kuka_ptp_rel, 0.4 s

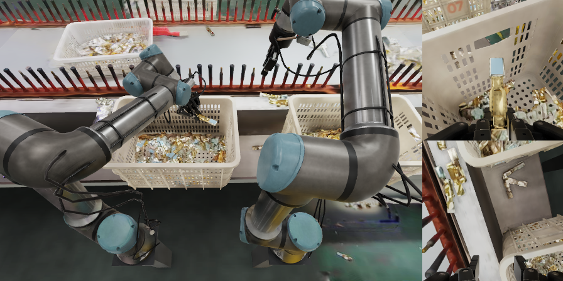R joints 80 -87 71 -76 -79 -83, 531 -208 443, 6 19 -98, -96 28 0, 45. L joints 63 -84 101 -107 -125 -88, 455 53 260, -26 -51 -82, -88 47 -1, 20. Camera -152 -1 977, 56 0 -83, -1 -100 0

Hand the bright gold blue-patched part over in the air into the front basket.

R: PTP_REL {A1 -0.03, A2 0.08, A3 -0.11, A4 0.02, A5 0.02, A6 -0.04}
R: GRIP(44.9)
L: PTP_REL {A1 3.51, A2 -0.69, A3 12.04, A4 -4.62, A5 2.97, A6 10.76}
L: GRIP(0.2)
